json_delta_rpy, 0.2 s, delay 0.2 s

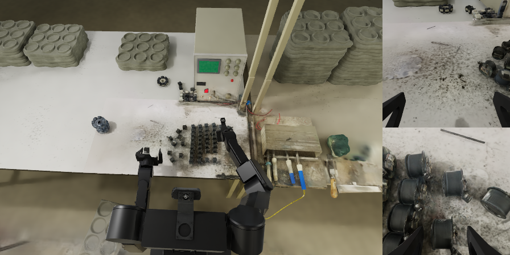R 606 -185 29, 56 13 -82, 22 -98 0, 47. L 453 233 93, 95 1 -32, 0 -100 -2, 99. Camera -95 -35 1268, 51 3 -86, 3 -100 -1

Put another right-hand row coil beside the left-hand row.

{"right": {"position": {"x": 0.1, "y": 0.2, "z": -0.5}, "rotation": {"roll": -0.4, "pitch": -0.1, "yaw": 0.2}, "grip": 0.12}}
